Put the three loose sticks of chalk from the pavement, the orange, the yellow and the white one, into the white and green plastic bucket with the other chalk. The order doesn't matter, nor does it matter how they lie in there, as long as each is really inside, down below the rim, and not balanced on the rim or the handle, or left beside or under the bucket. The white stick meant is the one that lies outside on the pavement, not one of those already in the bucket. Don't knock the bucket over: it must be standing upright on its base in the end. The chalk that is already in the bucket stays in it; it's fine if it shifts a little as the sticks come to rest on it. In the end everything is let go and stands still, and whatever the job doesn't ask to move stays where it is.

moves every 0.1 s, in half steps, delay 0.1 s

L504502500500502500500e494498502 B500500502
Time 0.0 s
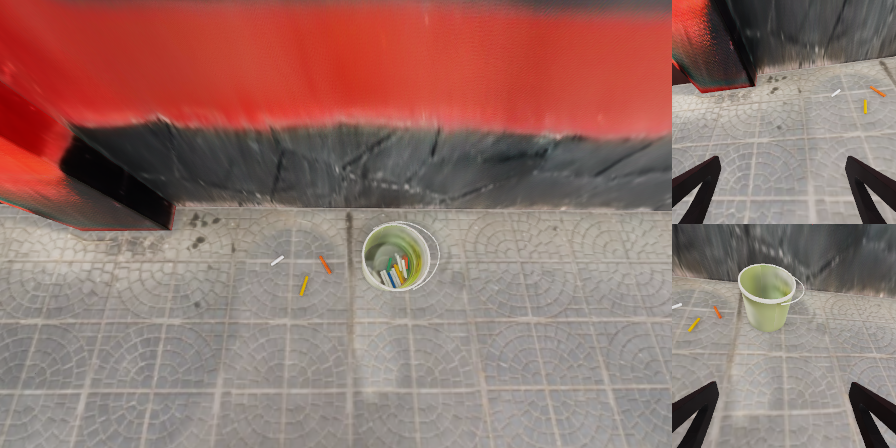C572 R549641190512553584599485496099e550618072 L408638194492551586599516500099e400618076

R500494502 L510510500496508500500e480494504
R502494504 L522522499492518500500e458484513
R502496502 L524538497488526502500e430474520
L518554490482532506500e413462528
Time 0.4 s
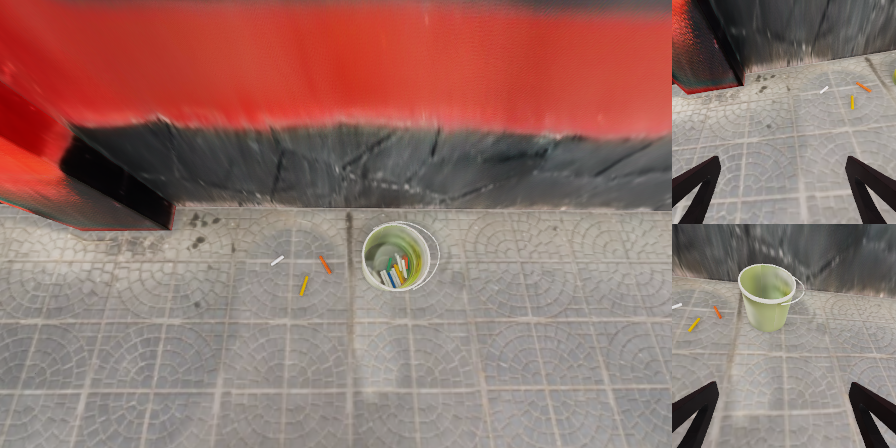C572 R548641190512553584599485496099e550618072 L415642193503554584599513489099e394615077

L511570474474534509500e405452532
L495588452466534509500e399442532
L470604429460532511500e395430530
L432616408456526515500e395420528
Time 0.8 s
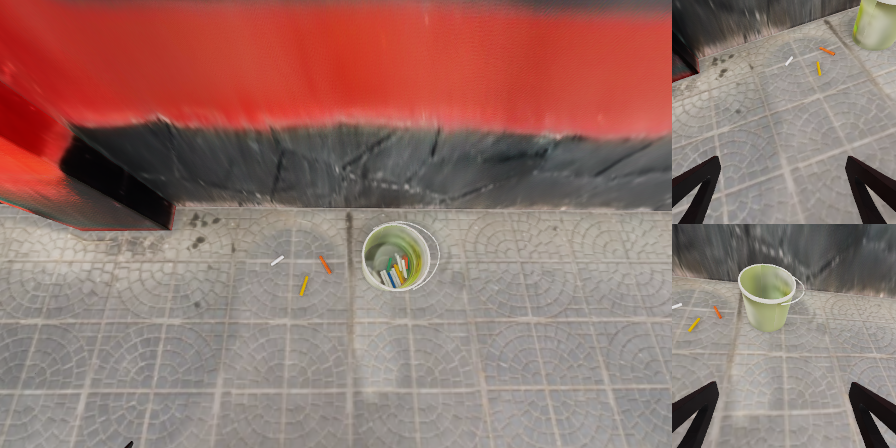C572 R548641190512553584599485496099e550618072 L420654186520568571593509465099e378607082

L393618386450522519500e399412524
L357610371446514521500e404406520
L327590364449504523500e414402516
L305568359451496525500e422402510
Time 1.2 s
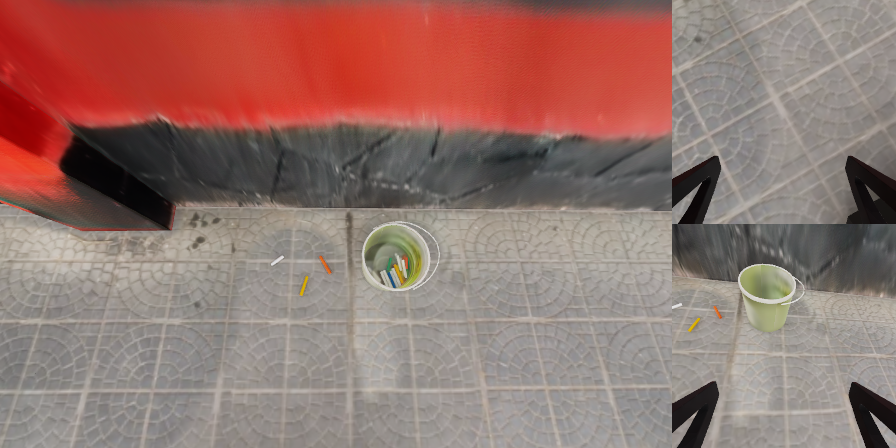C572 R548641190512553584599485496099e550618072 L399678159522591536587499450099e359588087

L297546357455490525500e434406504
L301522365459486525500e444412501
L317502378465486523500e456422499
L344488402474486521500e466434497
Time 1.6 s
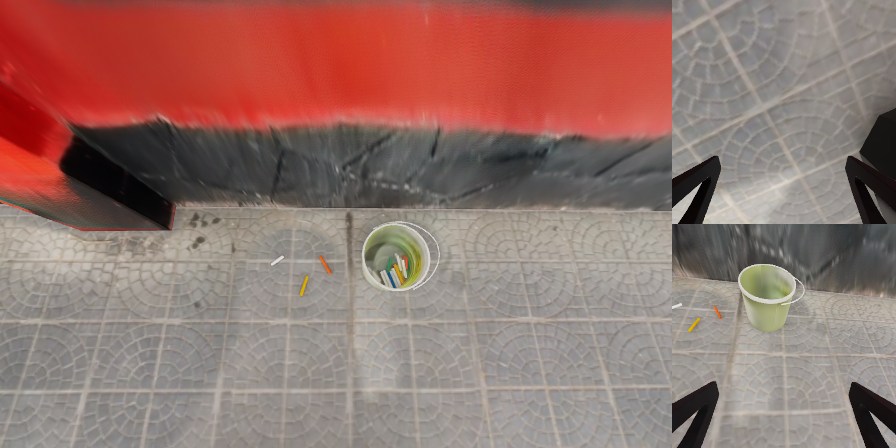C572 R548641190512553584599485496099e550618072 L365685131508599509590497457099e348573088

L378484427482486516500e476450497
L423486458488492510500e486470498
L462490489496496504500e494486500
L486494504
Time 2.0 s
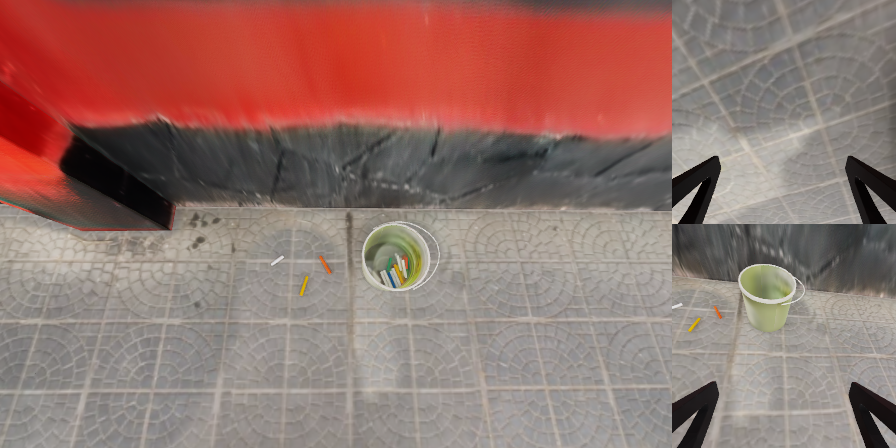C572 R548641190512553584599485496099e550618072 L350683121501600500593499462099e344566087

L490494502
L488494502
L490494502
L488494502
L488494502
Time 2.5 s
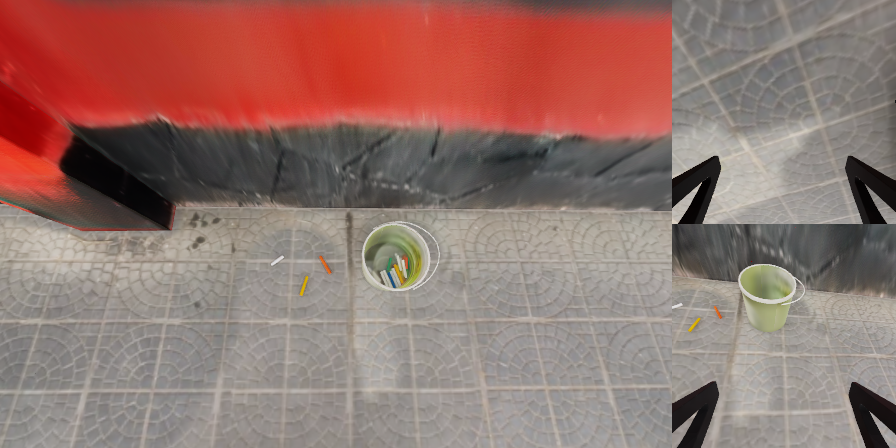C572 R548641190512553584599485496099e550618072 L350683121501600500593499463099e344565087

L488496502
L492498500
hold
hold
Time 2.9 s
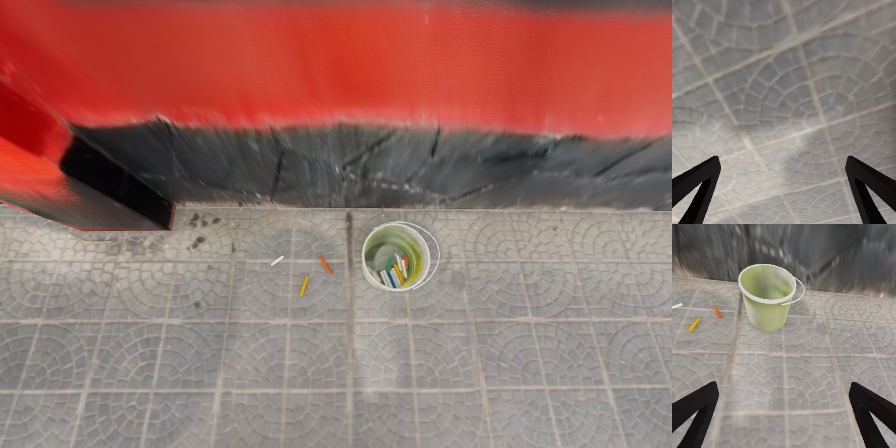C572 R548641190512553584599485496099e550618072 L348683121500600500593500463099e344565088

B505500497
B510500494
B515500491
B519500491
B520500489
B521499489
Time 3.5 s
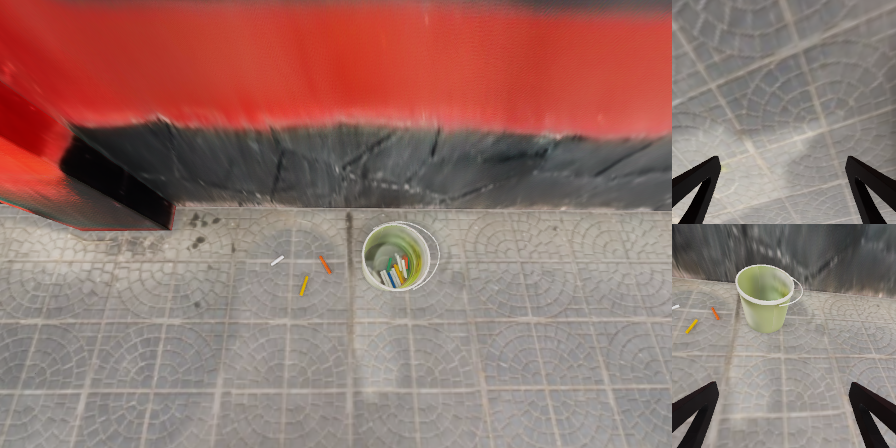C572 R550641192513553584599485495099e550618074 L349683125500600500593500463099e344565091

B520499489
B520499489
B521499489
B521499489
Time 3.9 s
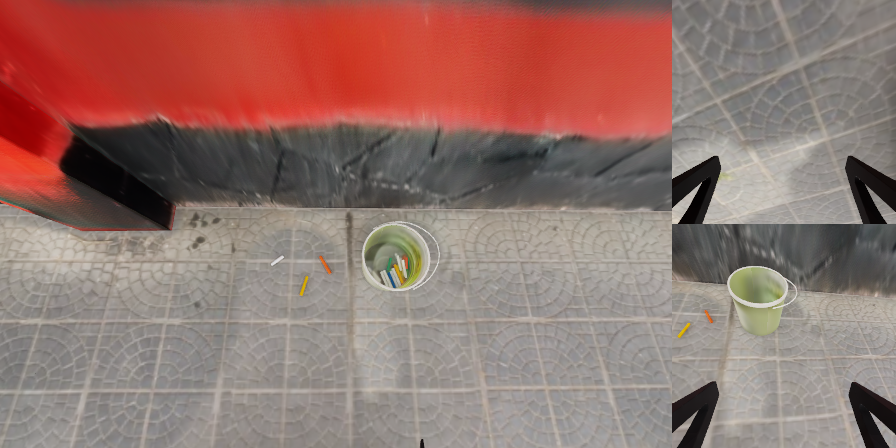C572 R554641195515553583599485492099e551618077 L351683133500600500592500460099e345565099

B521499489
B521498489
B521498489
B520498489
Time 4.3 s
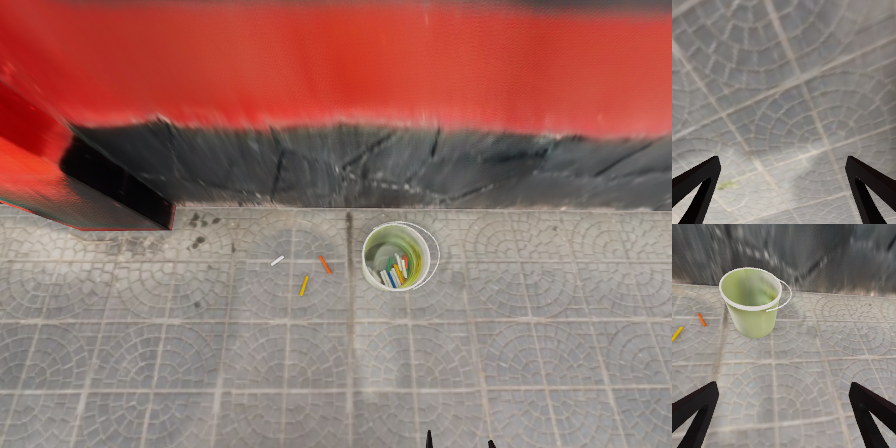C572 R558641199517553583598485490099e552618081 L354683141500600500591500458099e347565108

B521498489
B521498489
B521498489
B521498489
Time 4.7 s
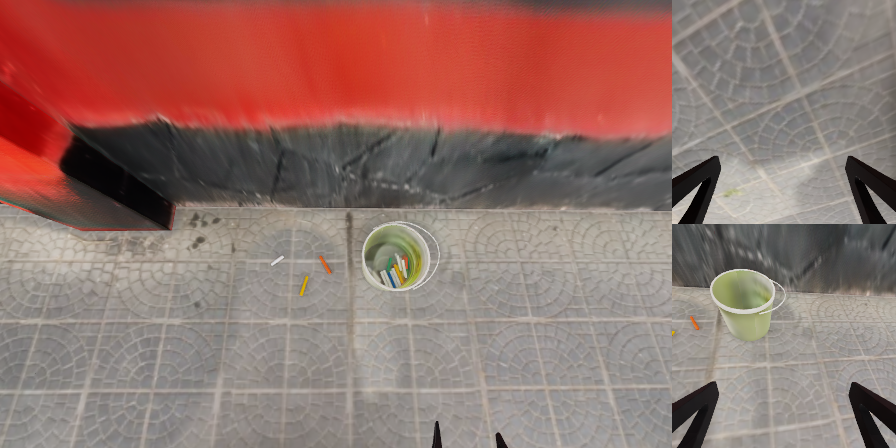C572 R561641201518553583598485488099e553618084 L356683148500600500590500456099e349565115

B521498489
B520498489
B520498489
B520498489
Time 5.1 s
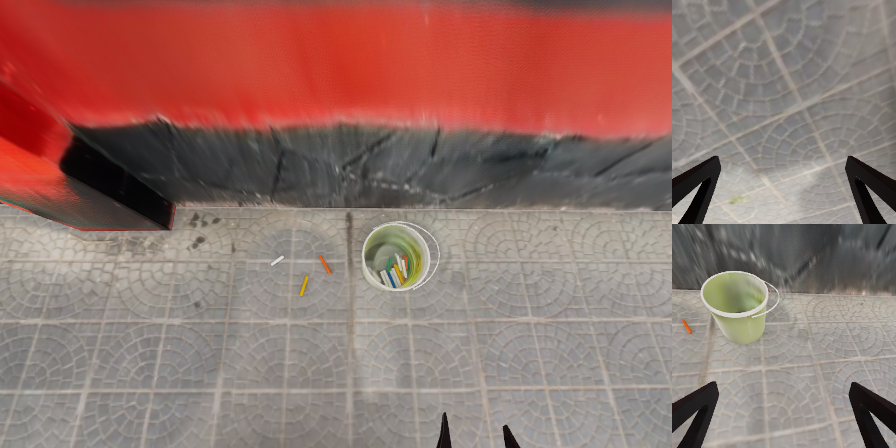C572 R565641205520553582598485485099e555618087 L359683157500600500589500454099e351565124

B521498489
B521498489
B521498489
B521498489
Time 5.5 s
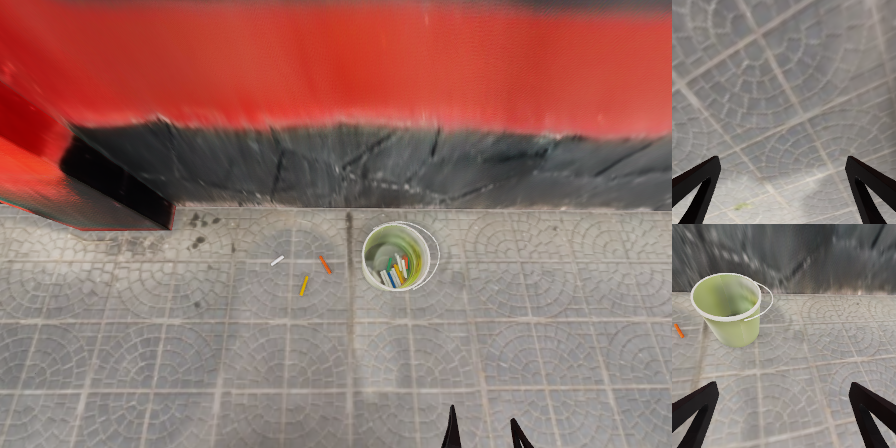C572 R569641207522553582597485484099e556618090 L362683163500600500588500452099e353565130

B521498489
B521498489
B521498489
B521498490
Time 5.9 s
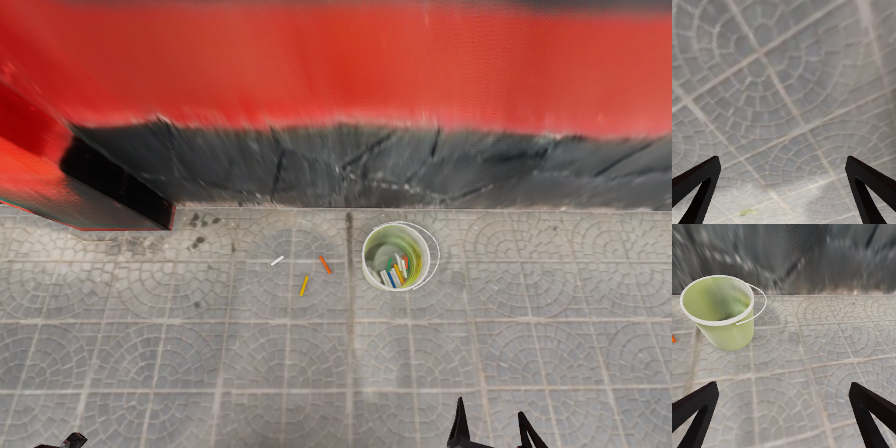C572 R573641210524553581597485481099e557618093 L365683171500600500587500450099e355565138

B521498490
B521498489
B521498489
B521498489
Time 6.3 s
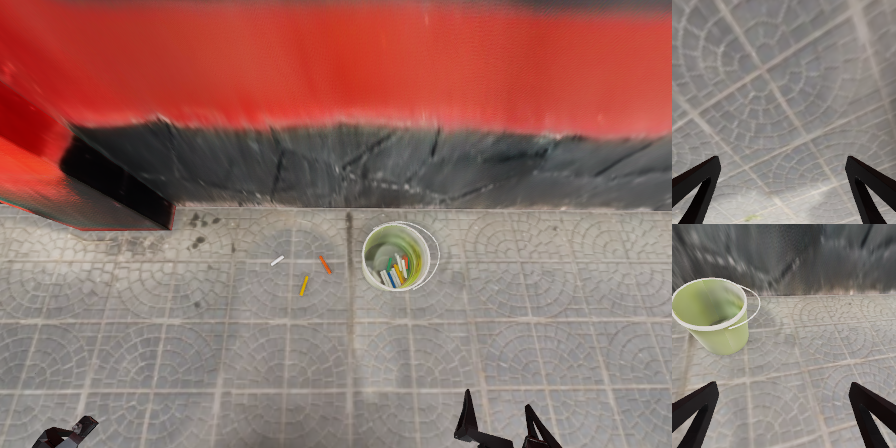C572 R577641213526553581597485479099e559618096 L368683178500600500586500449099e358565145

B521498489
B520498489
B520498489
B520498489
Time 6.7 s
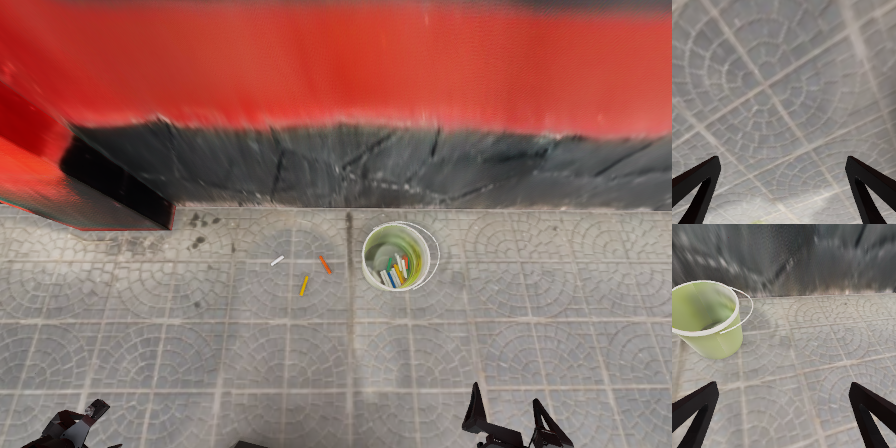C572 R582641216528553580596485477099e561618100 L372683186500600500584500446099e361565154

B521498489
B521498489
B521498489
B521498489
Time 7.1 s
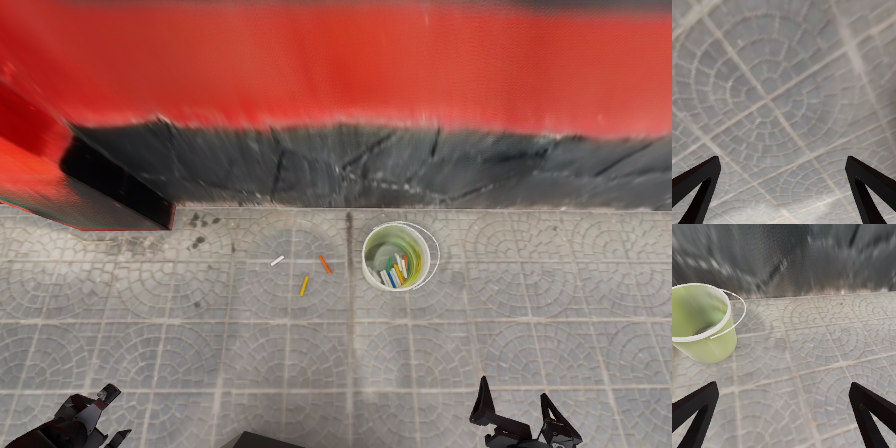C572 R586641218529553579596485475099e562618103 L376683193500600500583500445099e364565161

B521498489
B521498489
B521499489
B521499489
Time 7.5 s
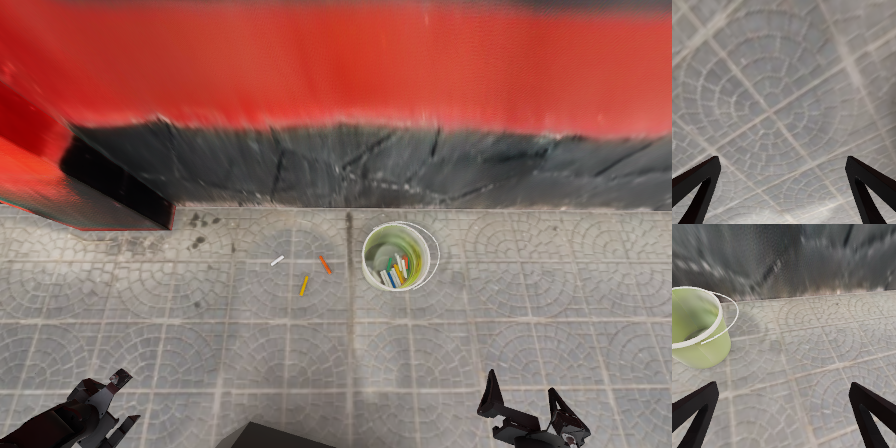C572 R590641220531553579595485473099e564618105 L379683199500600500582500443099e366565168

B521499489
B521498490
B521498490
B521498489
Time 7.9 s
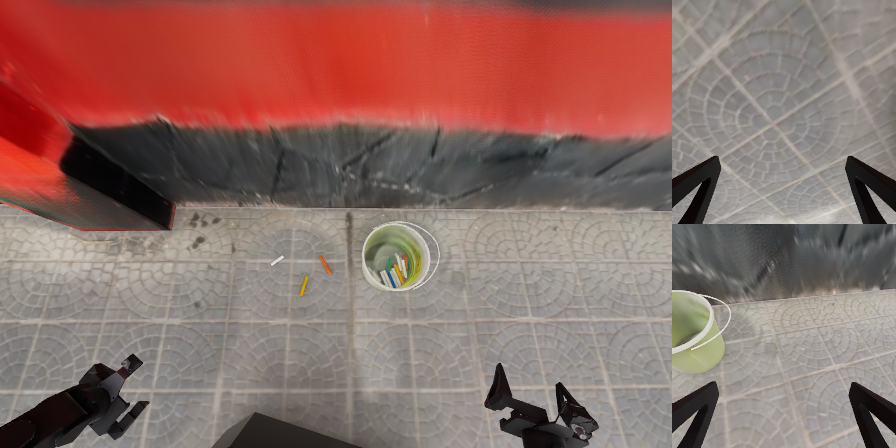C572 R594641223533553578594485471099e565618108 L383683206500600500581500441099e370565175

B521498489
B521498489
B521498489
B521498489
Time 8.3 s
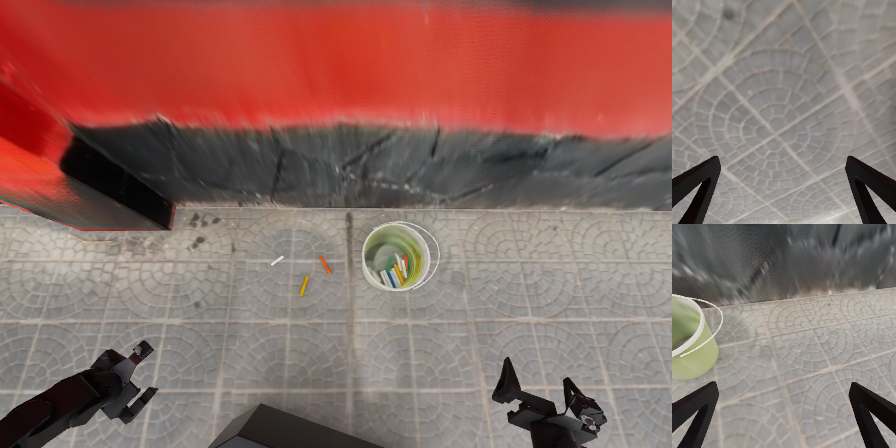C572 R598641225534553577594485469099e567618111 L387683213500600500580500439099e373565182

B521498489
B521499489
B521499489
B521499489
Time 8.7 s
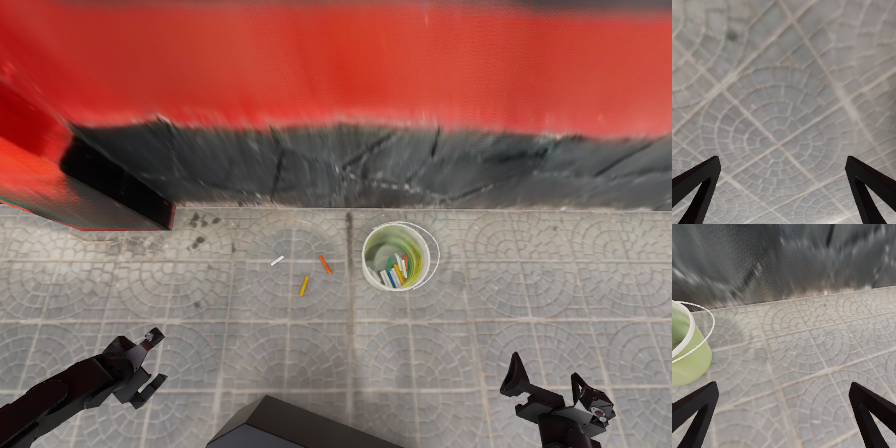C572 R603641227536553577593485466099e569618114 L391683221500600500578500437099e377565190

B521498489
B521498489
B521498489
B521498489
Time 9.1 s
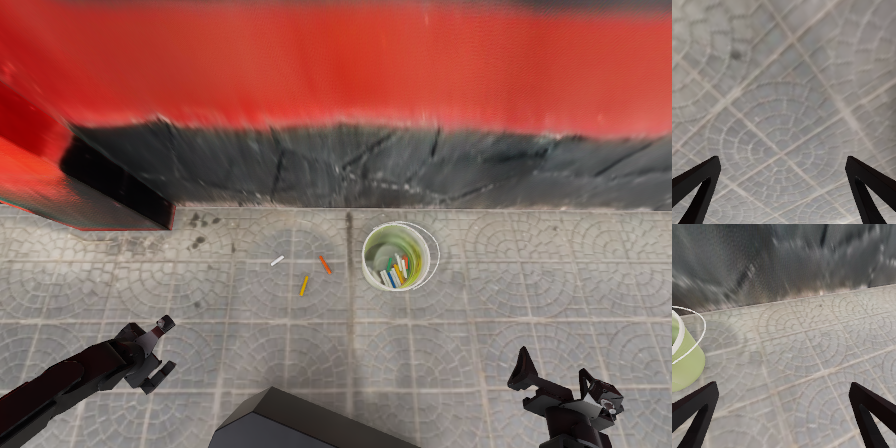C572 R607641229538553576592485465099e571618117 L395683227500600500577500436099e380565196

B521499489
B521499489
B521499489
B521498489
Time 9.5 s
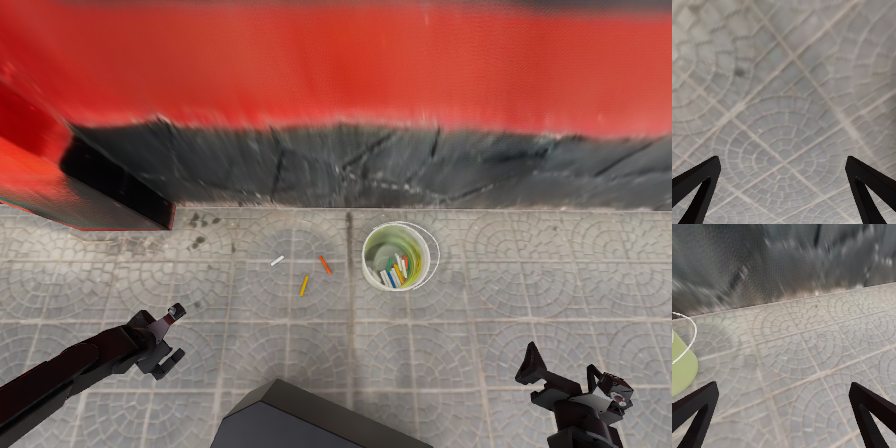C572 R611641231539553575591485463099e573618120 L400683234500600500575500434099e384565203

B521498489
B521498490
B521498489
B521499489
